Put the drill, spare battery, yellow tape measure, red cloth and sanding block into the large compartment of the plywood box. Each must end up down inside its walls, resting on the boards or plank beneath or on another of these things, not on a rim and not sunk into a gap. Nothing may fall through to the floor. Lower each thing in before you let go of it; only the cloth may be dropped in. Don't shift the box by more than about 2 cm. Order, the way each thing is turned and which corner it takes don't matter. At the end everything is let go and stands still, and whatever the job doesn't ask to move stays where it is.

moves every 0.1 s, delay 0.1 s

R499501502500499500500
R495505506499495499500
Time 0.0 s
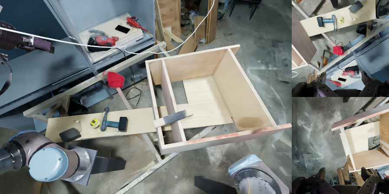C564 R635587300511588546402502519088 L398592348506589545401498516088

R488512514497489499500
R479521523495481498500
R468531532492473497500
R455540540491465496500
R441550546489458494500
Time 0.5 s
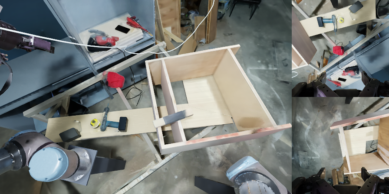C564 R629592307505590544400505501088 L398592348506589545401498516088

R425559549488452493500
R409567549487447492500
R393575546487442491500
R413560533490455493500
R402564526491452492500
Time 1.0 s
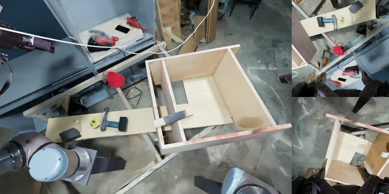C564 R605611321492595531414508450088 L398592348506589545401498516088

R391569516491449491500
R412556510493460493500
R398564502492455491500
R389570492492452490500
R410557490494461492500
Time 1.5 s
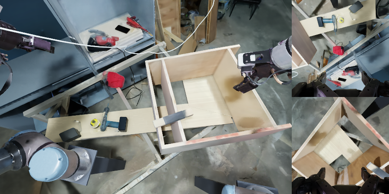C564 R576629326488598518446509416088 L398592348506589545401498516088

R401563480494457491500
R397567470494455491500
R418553473495464493500
R414557465495461492500
R417557458495461492500
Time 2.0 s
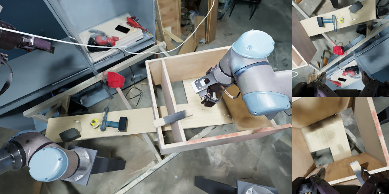C564 R547647319492599507487506401088 L398592348506589545401498516088

R417558452496461491500
R424556450496463492500
R437548454497468493500
R454536464498476495500
R471524476498485496500
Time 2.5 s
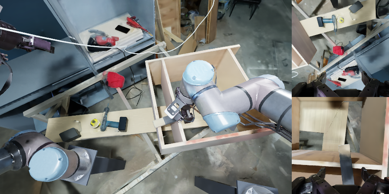C564 R525663306498600501524501403088 L398592348506589545401498516088

R483514486499491498500
R492508493499495499500
R496504497
R498502499
hold
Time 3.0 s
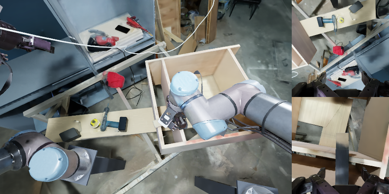C564 R521666303500600500532500405088 L398592348506589545401498516088

hold
hold
hold
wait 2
R500503501501501500476
R500507501501501500476
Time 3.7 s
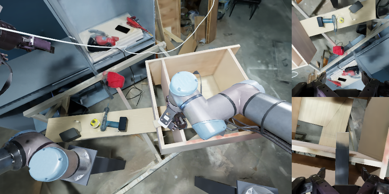C564 R520666303500600500532500405088 L398592348506589545401498516088

R500510501501501500476
R500513501
R500511501500501499490
R500511500
R500511500
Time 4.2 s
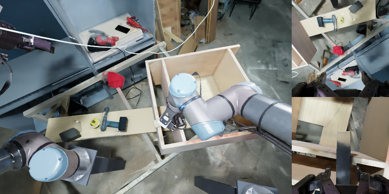C564 R520669304500600500532501405064 L398592348506589545401498516088

R501509499
R501508499500500500460
R501507499500500500460
R501505499500500500460
R501504499
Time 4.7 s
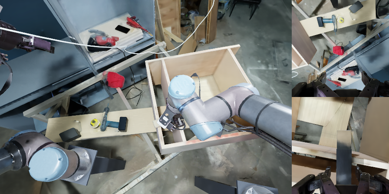C564 R520671304500600501531501405050 L398592348506589545401498516088

R501502499500500500460
R501502499500500500465
R501502499500500500465
R501501499500500500465
R501501499
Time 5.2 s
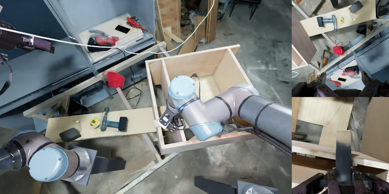C564 R520671304500600501531501405036 L398592348506589545401498516088

R501501499
R501496499
R501491499
R501486499
R501481499
R500483500
R500487500
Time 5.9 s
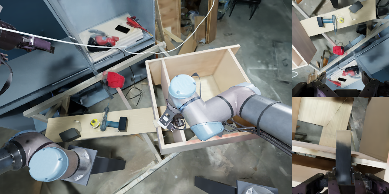C564 R520668303500600501531501405036 L398592348506589545401498516088

R500492500
R500495500
R500497500
R500498500
hold
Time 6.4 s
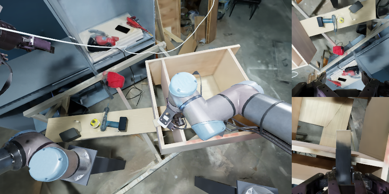C564 R520667303500600501531501405036 L398592348506589545401498516088

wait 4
R510499510500504500490
R536494532502513501490
R570488558505524501490
R603482577507534502490
R591485564506529501490
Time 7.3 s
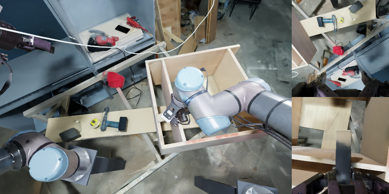C564 R530664312499600503519503402036 L398592348506589545401498516088

R599485561507530501490
R584488546506525501490
R562491532504518500490
R541495519503511500490
R523497510501506500490
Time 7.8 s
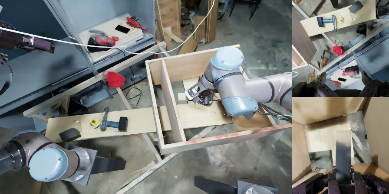C564 R555660327500600509493509401036 L398592348506589545401498516088

R512499504
R506500502
R503500501
hold
hold
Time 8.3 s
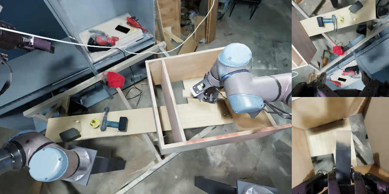C564 R558660329500600510490510401036 L398592348506589545401498516088

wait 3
R499506502
R499524508
R498551516499500500490
R499583522497501500490
R500613524496501500490
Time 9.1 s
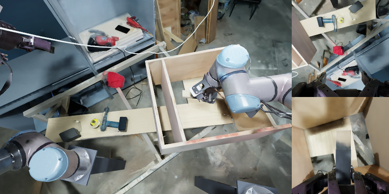C564 R558667331500600509490509401036 L398592348506589545401498516088

R502638519495502500490
R502613513496501500490
R504623503496502500490
R505628492496502500490
R504602490497501500490
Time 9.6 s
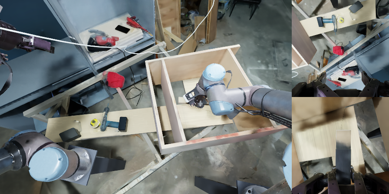C564 R558703336500600505489505401036 L398592348506589545401498516088

R505607482496501500490
R506602476496501500490
R506596472496501500490
R505578474497501500490
R504553480
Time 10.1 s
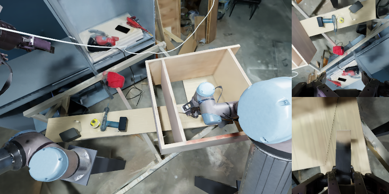C564 R560734330500600501488501401036 L398592348506589545401498516088

R503532487
R502517493
R501508496
R501504498
R500502499
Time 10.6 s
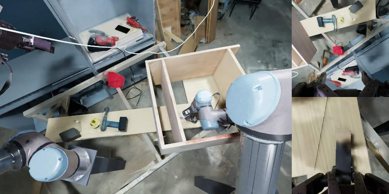C564 R560742327500600500488500401036 L398592348506589545401498516088

hold
hold
hold
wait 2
R500499500500500500528
R500499500500500500528
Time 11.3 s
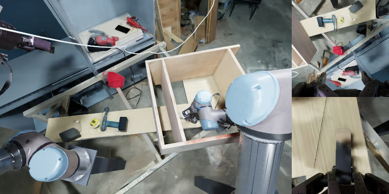C564 R560742327500600500487500401036 L398592348506589545401498516088

R500499500500500500528
R500499500500500500528
R500499500500500500523
R500499500500500500506
hold
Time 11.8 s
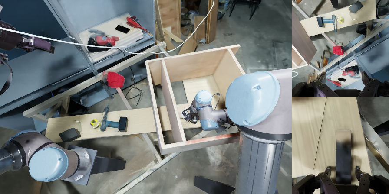C564 R560742327500600500487500401064 L398592348506589545401498516088

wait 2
R503497501
R509487505501499500500
R520472509502497500500
R534454514503495500500
R549435515504493499500
R564418514504492498500
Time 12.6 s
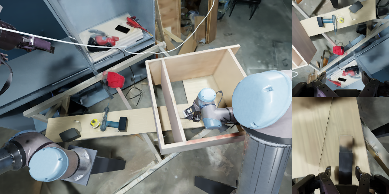C564 R566734330500600501490501401064 L398592348506589545401498516088

R577404509505491497500
R587394500506489496500
R569417497504491497500
R574413486505490496500
R577411475505490495500
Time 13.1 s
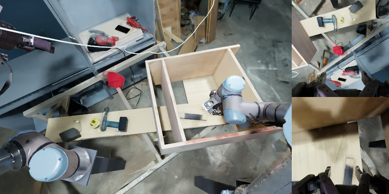C564 R588707331503600507500507400064 L398592348506589545401498516088

R583404462505488494500
R566424466504491495500
R565425455503490494500
R562428445503490493500
R562428434502489491500
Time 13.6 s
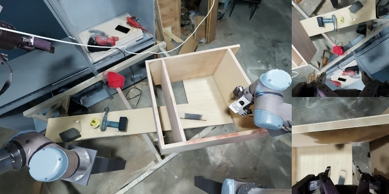C564 R609681321507599512511511401064 L398592348506589545401498516088

R558432425502488490500
R550440421501488489500
R541451421500488489500
R532461425499489490500
R524471432499490491500
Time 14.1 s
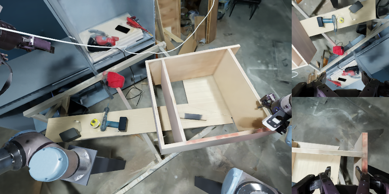C564 R625662298516598515524511404064 L398592348506589545401498516088

R517480442498492492500
R512487454498494494500
R507492467499496495500
R504496479499497497500
R502498488
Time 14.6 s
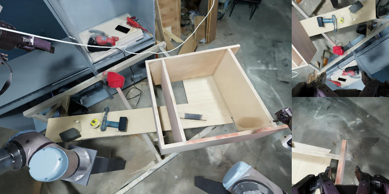C564 R629657284522596515531508405064 L398592348506589545401498516088

R501499494
R501500497
hold
hold
hold
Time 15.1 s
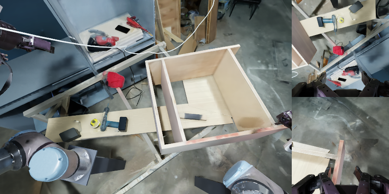C564 R629656282522596515532507406064 L398592348506589545401498516088

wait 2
L503504503500501500500
L511515510499504502500
L524533520497509504500
L540556529494515507500
L556581536492522510500
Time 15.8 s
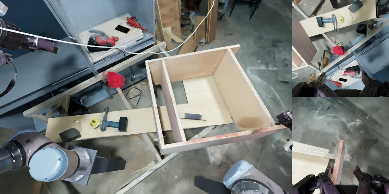C564 R629657282522596515532507406064 L401596351506590544402496520088

L570607538490528512500
L558590529492523510500
L564608523491527512500
L567625513490531513500
L554603507492526511500
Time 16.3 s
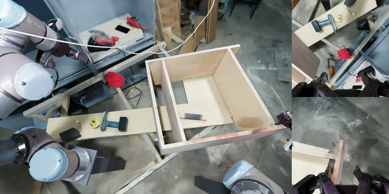C564 R629657282522596515532507406064 L420625360505594534411488545088

L556623496490531513500
L540592493492523510500
L542613481490529512500
L539631466489534514500
L530608469491529511500
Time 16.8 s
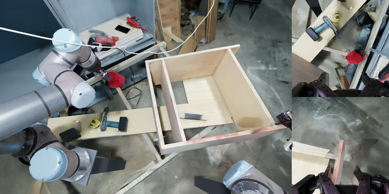C564 R629657282522596515532507406064 L435659359502597524430484570088

L524621454489533513500
L514624442488537514500
L508599450490530511500
L498602440489533512500
L487597433489534513500
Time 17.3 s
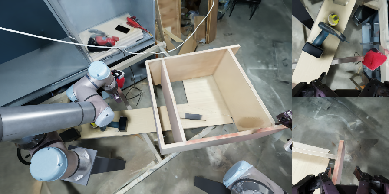C564 R629657282522596515532507406064 L441694345495599514461486591088

L477595426488537514500
L468587424488537514500
L462573428488535513500
L461557437490531511500
L464542449491526509500
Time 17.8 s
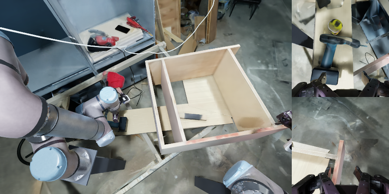C564 R629657282522596515532507406064 L433720323485599505498494600088

L472528463494519507500
L481516476496512505500
L488509486498507503500
L494504493499503502500
L497502497
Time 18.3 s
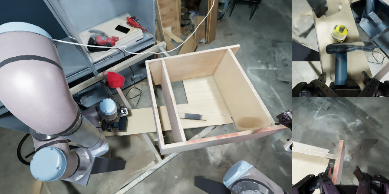C564 R629657282522596515532507406064 L427727315480598503513499599088

L498501499
hold
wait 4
L500504499499501499481
L499509499499501499481
L499513498499501499481
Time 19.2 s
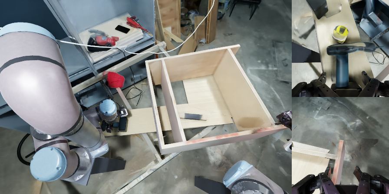C564 R629657282522596515532507406064 L426728314479598503514500599088

L499516498
L498517499500501500487
L498517499
L498518500
L498518501
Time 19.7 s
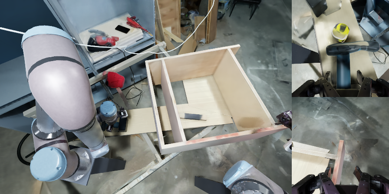C564 R629657282522596515532507406064 L425732314479598503515501599069

L498518501
L498518501
L498513501
L499513501
L499512501
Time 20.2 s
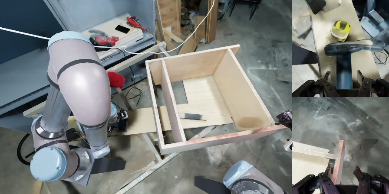C564 R629657282522596515532507406064 L424737314479598503516500599069

L499511501
L499511501
L499511502
L499509502
L500507501500500499460
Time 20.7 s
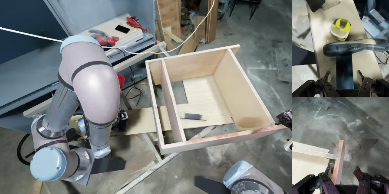C564 R629657282522596515532507406064 L424741314479598503516500599069

L500505501500500499460
L501504501500500499460
L501502501
L501501501500500500460
L501501501500500500460
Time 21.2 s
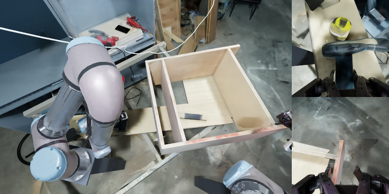C564 R629657282522596515532507406064 L423742314479598503516500599043

L501501500500500500460
L501501500500500500460
L501501500500500500460
hold
L501495500
L501490500
L501485500
